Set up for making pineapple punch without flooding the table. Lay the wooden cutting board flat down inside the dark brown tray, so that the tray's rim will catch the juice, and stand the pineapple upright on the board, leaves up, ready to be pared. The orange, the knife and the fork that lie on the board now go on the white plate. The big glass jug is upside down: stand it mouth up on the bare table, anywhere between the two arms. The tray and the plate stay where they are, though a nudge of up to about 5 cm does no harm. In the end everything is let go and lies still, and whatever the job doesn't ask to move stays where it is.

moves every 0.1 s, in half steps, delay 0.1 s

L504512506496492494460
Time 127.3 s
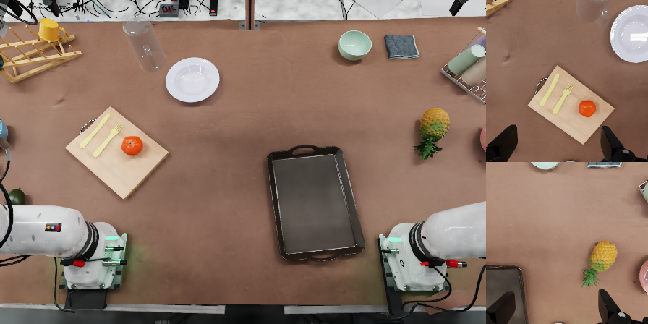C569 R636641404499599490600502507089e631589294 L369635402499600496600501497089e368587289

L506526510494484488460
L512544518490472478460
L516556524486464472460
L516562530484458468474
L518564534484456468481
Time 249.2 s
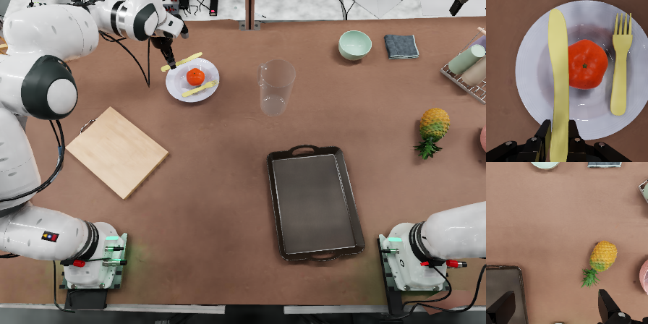C569 R636641404499599490600502507089e631589294 L424732444503600498541497409022e385619340

L512554552504508508490
L506550542504506506490
L500542536504504506490
L496538532504502508490
L496536530506502508490
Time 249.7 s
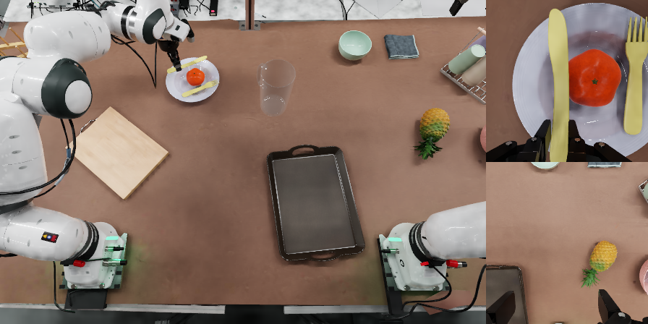C569 R636641404499599490600502507089e631589294 L427740447503600497539496408022e387627345

L496534530506502508490
L496528530506502506490
L496528532508502506490
L496528532508502506490
L496532532508502506490
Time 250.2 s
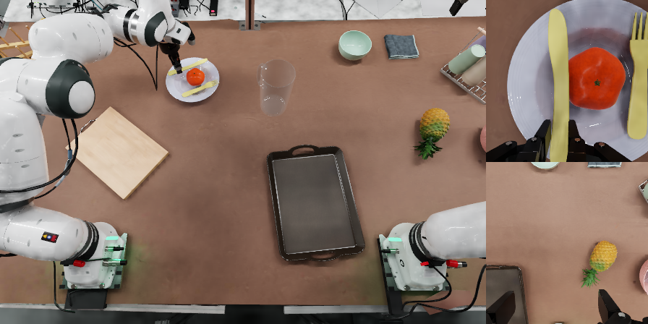C569 R636641404499599490600502507089e631589294 L427743447503600496539496408022e387629346

L496530532508502506490
L496526532508502506490
L496520532508502506490
L494518532508502506490
L494516532508502506490
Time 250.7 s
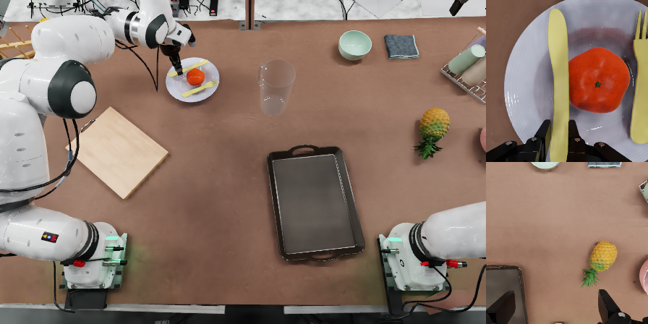C569 R636641404499599490600502507089e631589294 L427745447502600497539496408022e387630346

L496514528506502506490
L498512520504500504490
L500506512
L500500506
hold
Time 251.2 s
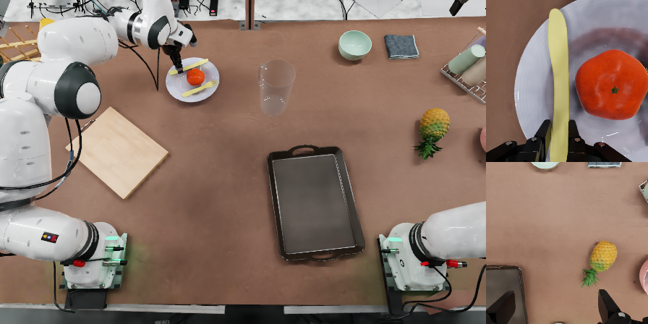C569 R636641404499599490600502507089e631589294 L427748451501600499538499407022e388633348

L498494498
L496496496
L496496494
L496498494
L498498492
L498498492
L498498492
L498498492
L498498492
L498498492
L498498492
L498496494
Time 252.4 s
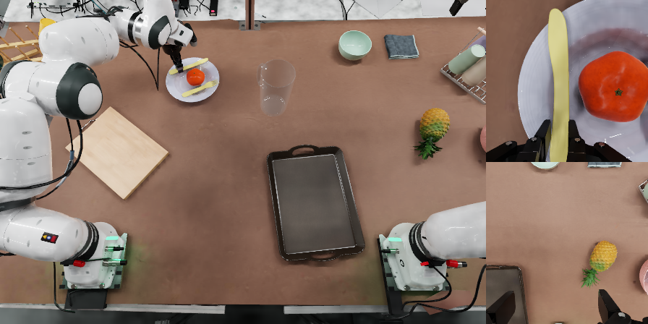C569 R636641404499599490600502507089e631589294 L427748452500600500538500408022e388634348

L498496494
L500494496
L500496498
hold
hold
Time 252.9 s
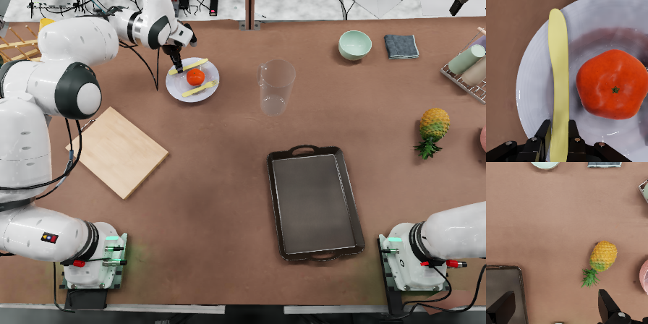C569 R636641404499599490600502507089e631589294 L427747451500600500538500408022e388633348

hold
hold
L500502500500500500514
L500500500500500500512
L500500500500500500512
L500500502500500500506
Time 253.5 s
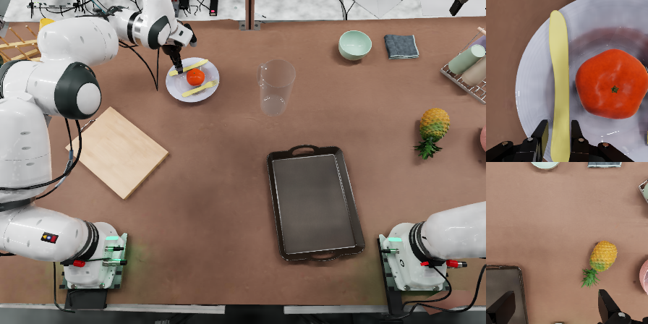C569 R636641404499599490600502507089e631589294 L427747451500600500538500408031e388633348

hold
hold
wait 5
L500468500
L500436498
L482410484500498500487
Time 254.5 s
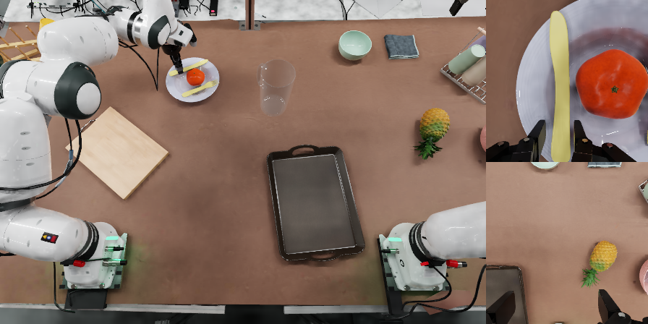C569 R636641404499599490600502507089e631589294 L427746451500600500538500408034e388631347

L464392470500494500487
L442422452498492500487
L426460435498488500500
L417494425496488498500
L436510436498490498500
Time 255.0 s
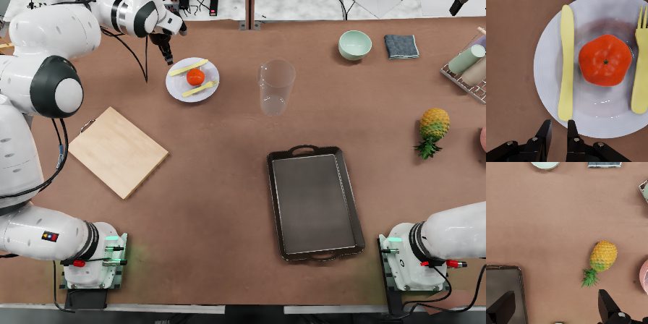C569 R636641404499599490600502507089e631589294 L418732448498600500542501409021e384621341

L438516440500490496500
L440516442502488496500
L434514440502486496500
L446508450502488494500
L444504448502488494500
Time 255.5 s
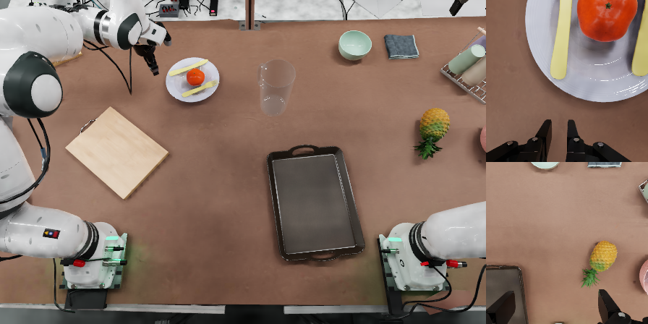C569 R636641404499599490600502507089e631589294 L404735438497600499548500412021e379613336

L442504446504488494500
L436508442504486494500
L450506450502488494500
L448506448502488494500
L446504450504488494500
